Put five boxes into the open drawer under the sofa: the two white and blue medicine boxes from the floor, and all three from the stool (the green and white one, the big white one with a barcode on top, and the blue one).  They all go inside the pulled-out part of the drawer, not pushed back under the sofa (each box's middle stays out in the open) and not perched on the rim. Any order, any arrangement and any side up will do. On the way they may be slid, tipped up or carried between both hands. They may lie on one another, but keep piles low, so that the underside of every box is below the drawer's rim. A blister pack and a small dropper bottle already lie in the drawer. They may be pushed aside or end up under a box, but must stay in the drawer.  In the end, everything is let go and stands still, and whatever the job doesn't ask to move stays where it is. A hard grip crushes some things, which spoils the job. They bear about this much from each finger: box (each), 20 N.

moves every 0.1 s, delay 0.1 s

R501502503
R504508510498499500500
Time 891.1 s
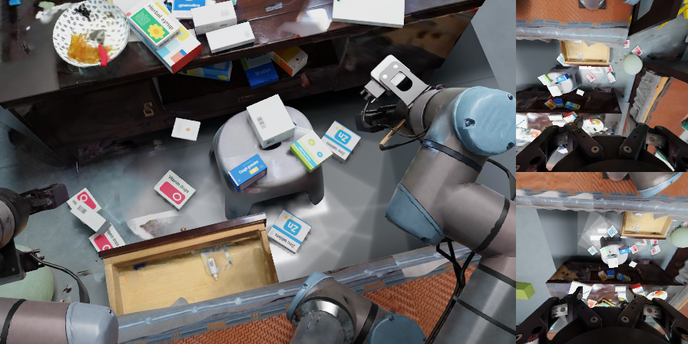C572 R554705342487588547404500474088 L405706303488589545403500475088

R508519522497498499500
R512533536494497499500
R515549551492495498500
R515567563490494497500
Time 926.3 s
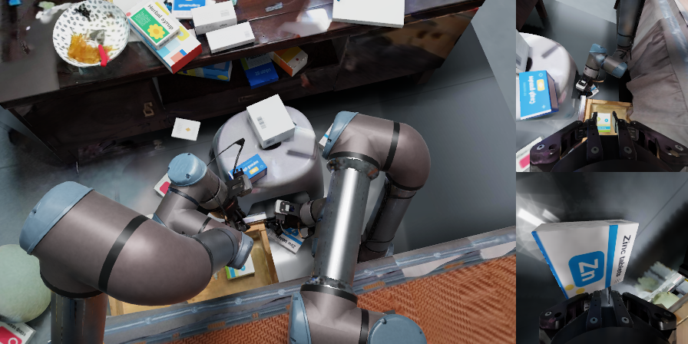C572 R506919340432574501453458423014 L491835322538591484527473408032

R514501481500486494500 L516510502
R515501482501485493500 L517511503
R516500481501484493500 L519512503
R513499485501487494500 L516510503
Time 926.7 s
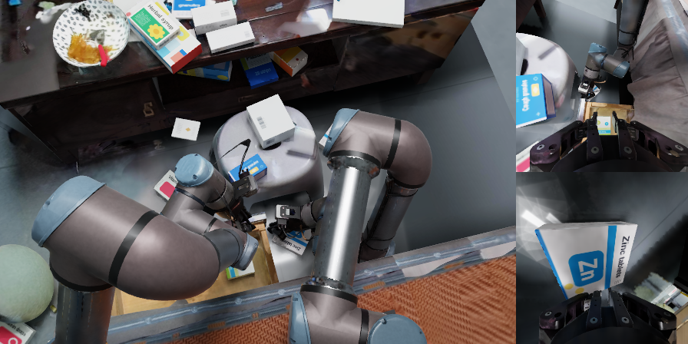C572 R509920336437577494460460418014 L494838322538591484527473408032

R514499485502486494500 L516511502
R515499486502486494500 L516512502
R517499485502484493500 L518513502
R515499488502487495500 L515511502
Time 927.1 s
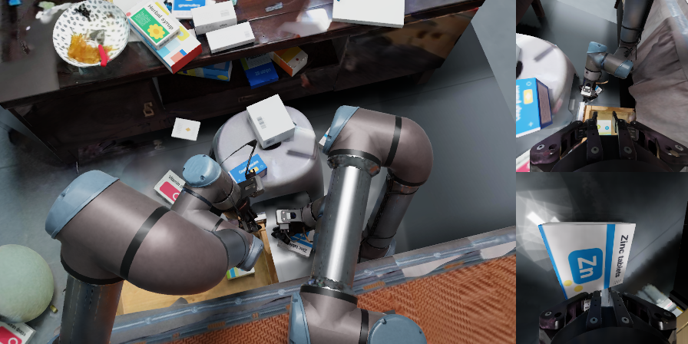C572 R512920332442581487468463413014 L498840322538591484527473408032

R516499488502486494500 L516511503
R517499488503485494500 L517511503
R518499487503484494500 L518512503
R515499489503487495500 L515510502
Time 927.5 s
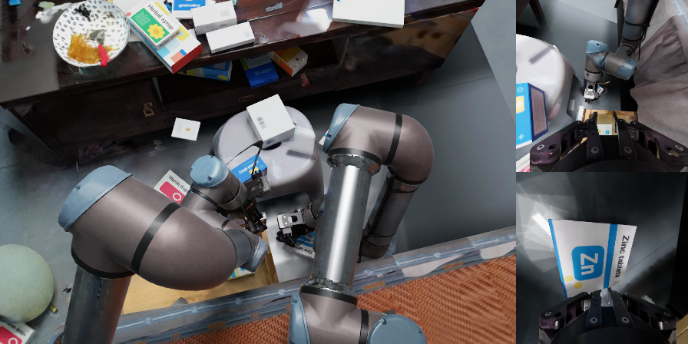C572 R516920329448584482477466409014 L502843323538591484527473408032

R517499489503486495500 L516511502
R518499489503486495500 L517511502
R520499489504484494500 L518512503
R517499491503487495500 L515511502
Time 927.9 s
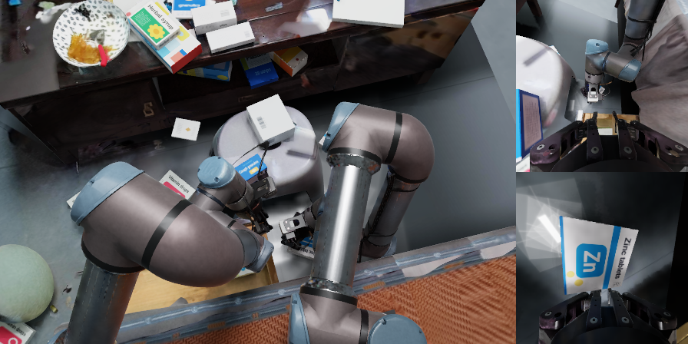C572 R520921326454586479486470406014 L506845324538591484527473408032

R517499491502487496500 L516511502
R518498492501487498500 L517512502
R519498492500487499500 L518513503
R521498492500486500500 L519514503
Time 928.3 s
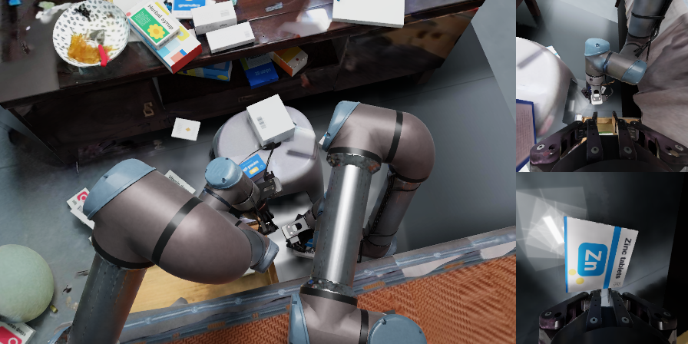C572 R524921324460588476496472404014 L509848324538591484527473408032

R517498494499489501500 L516511502
R518499495499489501500 L516512502
R520499496498489502500 L516512502
R522499497498489502500 L518513503
